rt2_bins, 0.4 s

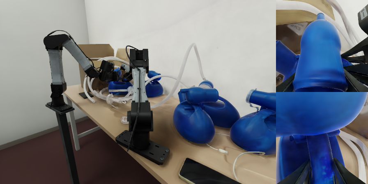R 444 144 122, 2 83 -56, 95 16 26, 31. L 366 171 157, 91 38 -17, 40 -90 15, 53. Camera -312 -514 333, 78 54 -30, 57 -82 0

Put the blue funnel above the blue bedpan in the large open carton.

0 127 129 128 127 128 128 255 128 128 128 128 127 128 223
